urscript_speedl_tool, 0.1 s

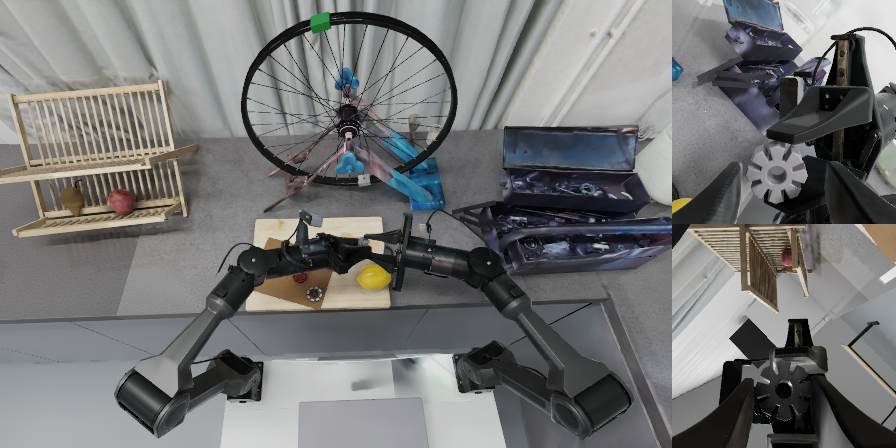R 57 649 330, -94 15 30, -11 69 -71, 32. L 39 648 325, 93 23 29, 37 -63 -68, 45. Camera 904, -1 86 51, 100 2 0

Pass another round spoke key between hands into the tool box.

speedl(in_tool([0.001, -0.004, -0.054, 0.00, 0.00, 0.00]), a=5) # right
rq_move(255) # right
speedl(in_tool([-0.003, -0.013, -0.063, 0.05, -0.01, -0.01]), a=5) # left
rq_move(142) # left
